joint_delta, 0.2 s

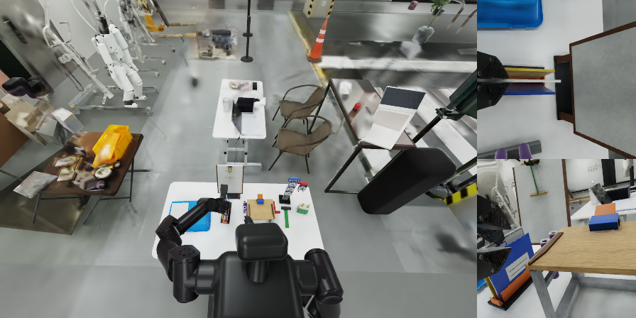R joints 15 -19 42 -106 -105 -22 -5, 381 -2 198, 84 40 -38, -42 2 -91, 23. L joints -41 36 -60 -87 98 41 54, 491 145 152, 38 -3 -92, -7 -100 1, 4. Camera -81 67 1420, 62 -1 -79, 1 -100 2

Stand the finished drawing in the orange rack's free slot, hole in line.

R500500500500500500500501 L503495496512494497494496
